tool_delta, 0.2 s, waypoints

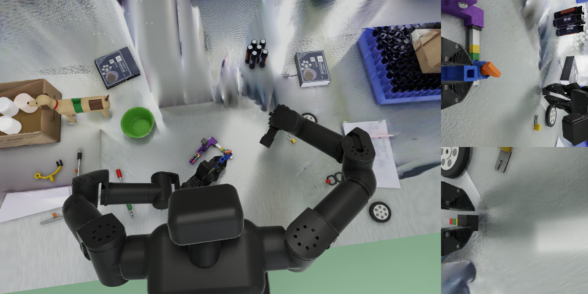R 262 1188 504, 22 91 36, -85 0 52, 23. L 1 1179 302, 58 51 64, 74 0 -67, 20. Camera 1224, -1 96 30, 100 1 0

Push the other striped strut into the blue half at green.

R495502487499500500477 L502500500500500500480
